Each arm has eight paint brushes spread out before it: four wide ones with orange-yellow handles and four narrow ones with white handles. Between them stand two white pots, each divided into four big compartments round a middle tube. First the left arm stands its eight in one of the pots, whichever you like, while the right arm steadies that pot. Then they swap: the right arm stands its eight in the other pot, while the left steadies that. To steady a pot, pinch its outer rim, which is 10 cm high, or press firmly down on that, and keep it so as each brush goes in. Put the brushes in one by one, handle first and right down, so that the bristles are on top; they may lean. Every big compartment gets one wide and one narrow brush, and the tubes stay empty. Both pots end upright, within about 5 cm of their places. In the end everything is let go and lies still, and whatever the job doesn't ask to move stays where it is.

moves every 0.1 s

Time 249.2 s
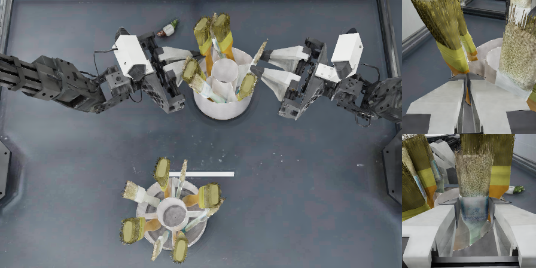C573 R524669335408506538538514591025 L500678340590512542542499409000

R502500498 L491527493497501509500
R502500499 L491527493497501509500
R502500499 L491527493497501509500
R502500498 L491527493497501509500
R502500498 L491527493497501509500
L491527493497501509500
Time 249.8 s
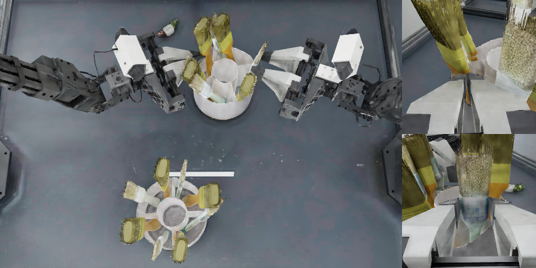C573 R524670335408506538538514591025 L500678340590512542542499409000

L491527493497501509500
L491527493497501509500
L491527493497501509500
L491527493497501509500
L491527493497501509500
L491527493497501509500
R500500500500500500514 L491527493497501509500
R500500501500500500511 L491527493497501509500
R500500500500500500508 L491527493497501509500
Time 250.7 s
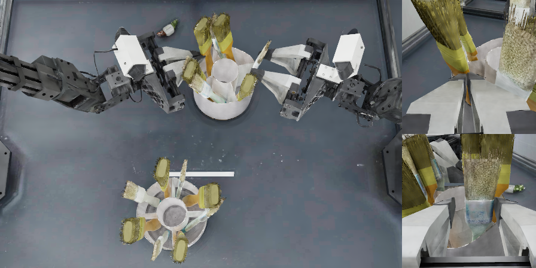C573 R524669335408506538538514591035 L500678340590512542542499409000

L491527493497501509500
L491527493497501509500
L491527493497501509500
R510498496 L491527493497501509500
R519496492 L491527493497501509500
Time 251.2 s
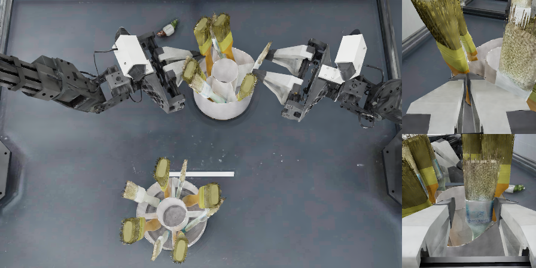C573 R526669334408506538538514591035 L500678340590512542542499409000

R527487489 L491527493497501509500
R529480488500499500500 L491527493497501509500
R523483490 L491527493497501509500
R522484490498499499527 L492521495498501506500
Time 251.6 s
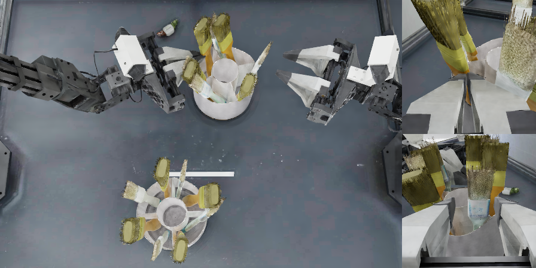C573 R535662330407505537538513592041 L500678340590512542542499409000

R524481489498500499528 L494515496499501504500
R521482490499500499516 L494512496499501504500
R512493495 L496506497500501502500
R504502499 L497498499501501500500
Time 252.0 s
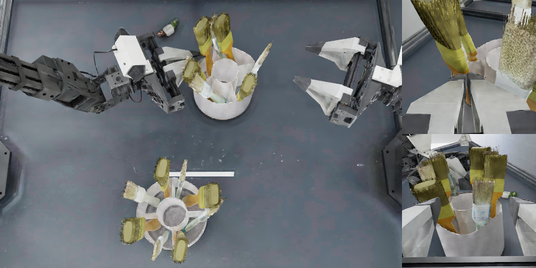C573 R542655327407504537538513592062 L500677340590511541542499409000

R501505501 L484494492
R500505501 L471489487
R499505501 L475488489
R499504501 L473485488
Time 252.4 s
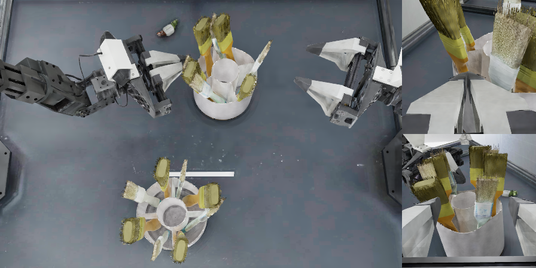C573 R542656327407505537537513592062 L493676337590513541541500409000

R499504501 L467485486
R500503501 L464483484
L472486488
L476488490501500499540
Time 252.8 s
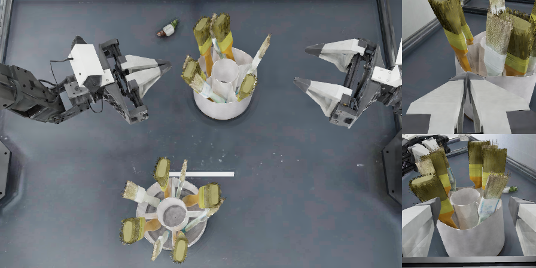C573 R542657327407506537538514592062 L483672332590512541541500409005

L478489491500500499540
L480490491500500500540
L482491492500500500532
L485493493500500500519
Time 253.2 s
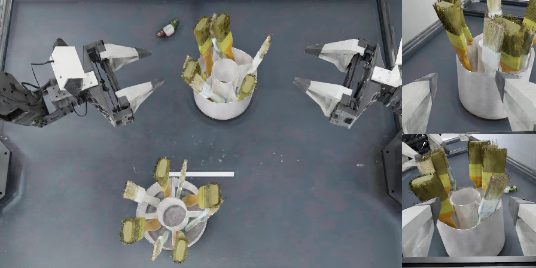C573 R542657327407506537538514592062 L478668330591511541541500409057

L487495494500500501507
L488497495
L489497495
L489497495
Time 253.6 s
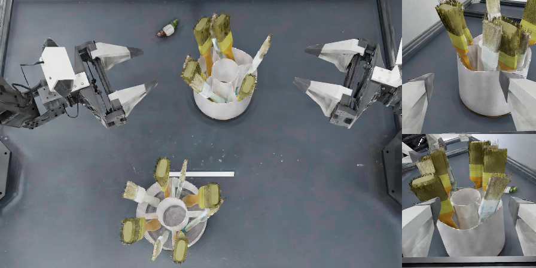C573 R542657327407506537538514592062 L475667329591511541541500409061

L489498495
L491500496
L493500497
L495501498
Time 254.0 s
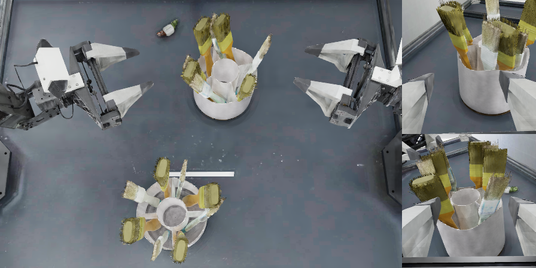C573 R542657327407506537538514592062 L474666328591511541541500409061

L495502498
L495502498
L496502498
L497501499
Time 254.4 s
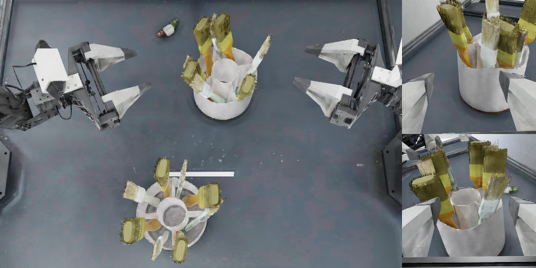C573 R542657327407506537538514592062 L473666328590511541541500409061

L498501499
hold
hold
hold
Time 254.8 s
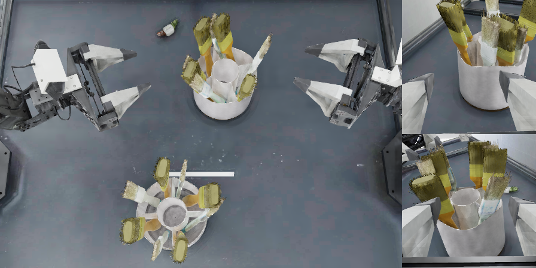C573 R542657327407506537538514592062 L472666328590512541541500409061

hold
hold
hold
hold
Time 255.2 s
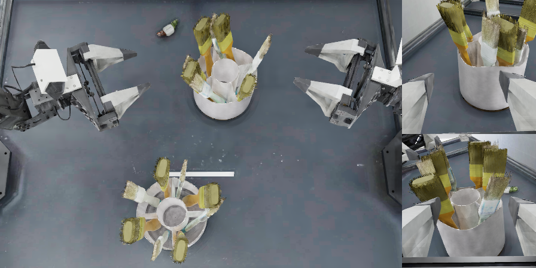C573 R542657327407506537538514592062 L472666328590512541541500409061

hold
hold
hold
hold
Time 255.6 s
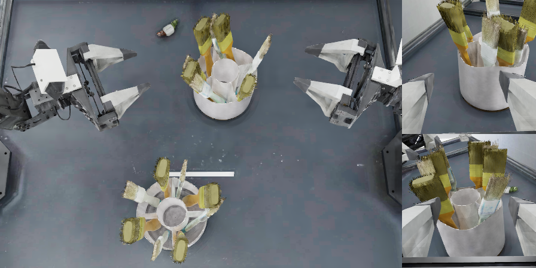C573 R542657327407506537538514592062 L472666328590512541541500409061

hold
hold
hold
hold
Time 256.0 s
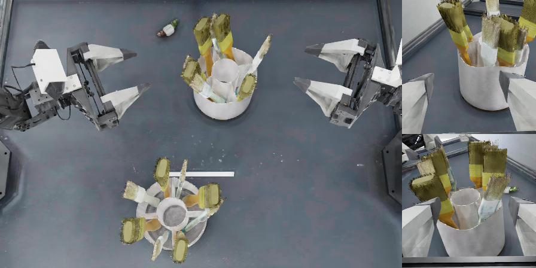C573 R542657327407506537538514592062 L472666328590512541541500409061

done
